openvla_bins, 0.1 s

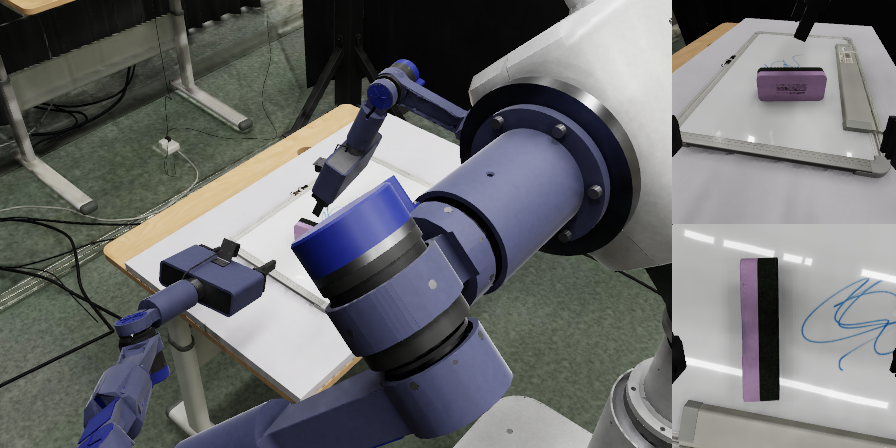R -13 -51 1411, -32 59 74, 50 -56 66, 82. L -152 59 1257, 49 -30 82, 86 33 -39, 82. Camera 1030, 0 -76 -65

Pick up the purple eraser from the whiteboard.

128 128 127 128 128 128 255 128 128 128 128 128 128 254
